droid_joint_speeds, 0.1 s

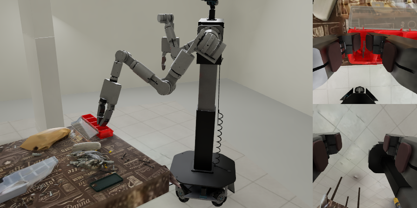R joints 154 -107 -62 -99 120 -143 -143, 353 -442 203, 0 2 -100, -100 3 0, 101. L joints -121 -87 101 -93 8 111 -52, 624 584 79, 24 25 -94, 72 -70 0, 23. Torso joints 338. Base. Head 53 44. Camera -62 2255 864, 18 -92 -34, -98 -20 0

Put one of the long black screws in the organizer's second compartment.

[0.00, 0.00, 0.00, 0.00, 0.00, 0.00, 0.00, 0.00, -0.02, 0.02, -0.08, 0.04, 0.00, 0.01, -0.07, 0.78, 0.000, 0.000, 0.000, 0.00, 0.00, 0.00]
